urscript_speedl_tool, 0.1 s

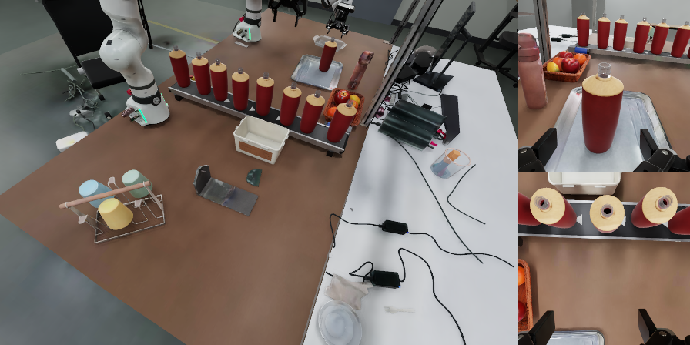R 131 355 1028, 0 100 1, -93 -1 36, 88. L 544 594 1591, -34 35 -87, -94 -9 33, 88. Camera 772, 5 81 59, 100 -6 0

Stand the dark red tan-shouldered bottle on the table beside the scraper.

speedl(in_tool([-0.082, 0.010, 0.010, 0.02, -0.01, 0.09]), a=5) # right
rq_move(0) # right
speedl(in_tool([-0.046, -0.007, 0.048, -0.11, 0.14, 0.14]), a=5) # left
rq_move(0) # left
